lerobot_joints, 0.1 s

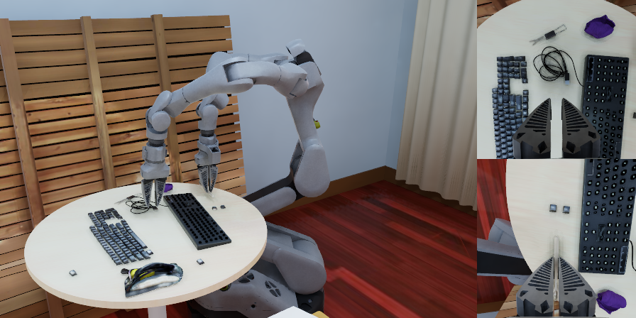R joints 29 12 -110 -87 57 -63 39, 210 157 31, 1 0 -100, 91 41 1, 9. L joints -49 52 142 -91 -57 42 -39, 410 356 63, 12 -4 -99, -87 -48 -9, 27. Base. Camera 102 1923 809, -1 -94 -34, -100 1 0
{"right_j1.pos": 28.7, "right_j2.pos": 12.0, "right_j3.pos": -109.9, "right_j4.pos": -87.4, "right_j5.pos": 56.9, "right_j6.pos": -62.8, "right_j7.pos": 39.3, "right_grip.pos": 8, "left_j1.pos": -49.0, "left_j2.pos": 52.1, "left_j3.pos": 142.3, "left_j4.pos": -91.0, "left_j5.pos": -57.0, "left_j6.pos": 42.4, "left_j7.pos": -39.4, "left_grip.pos": 22, "forward.pos": 0.0, "left.pos": 0.0, "turn_left.pos": 0.0}

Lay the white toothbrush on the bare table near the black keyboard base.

{"right_j1.pos": 27.2, "right_j2.pos": 12.7, "right_j3.pos": -109.7, "right_j4.pos": -86.8, "right_j5.pos": 57.1, "right_j6.pos": -63.5, "right_j7.pos": 38.2, "right_grip.pos": 3, "left_j1.pos": -45.6, "left_j2.pos": 49.0, "left_j3.pos": 140.6, "left_j4.pos": -82.7, "left_j5.pos": -56.7, "left_j6.pos": 39.3, "left_j7.pos": -42.4, "left_grip.pos": 23, "forward.pos": 0.0, "left.pos": 0.0, "turn_left.pos": 0.0}
